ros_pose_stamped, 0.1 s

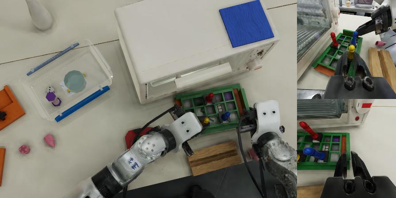R 265 -259 28, 78 -2 -62, -1 -100 1, 9. L 261 -146 42, 26 -88 -39, -96 -29 1, 10. Camera 142 16 819, 25 -5 -97, -21 -98 0
right_pose: {position: {x: 0.2650, y: -0.2591, z: 0.0279}, orientation: {x: 0.900, y: -0.004, z: 0.435, w: 0.007}}
right_gripper: {position: 0.0086}
left_pose: {position: {x: 0.2615, y: -0.1459, z: 0.0419}, orientation: {x: 0.670, y: -0.495, z: 0.441, w: 0.333}}
left_gripper: {position: 0.0102}

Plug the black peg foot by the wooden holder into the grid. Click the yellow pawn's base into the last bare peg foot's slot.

right_pose: {position: {x: 0.2640, y: -0.2573, z: 0.0269}, orientation: {x: 0.902, y: -0.003, z: 0.433, w: 0.002}}
right_gripper: {position: 0.0000}
left_pose: {position: {x: 0.2666, y: -0.1438, z: 0.0429}, orientation: {x: 0.673, y: -0.492, z: 0.446, w: 0.325}}
left_gripper: {position: 0.0000}
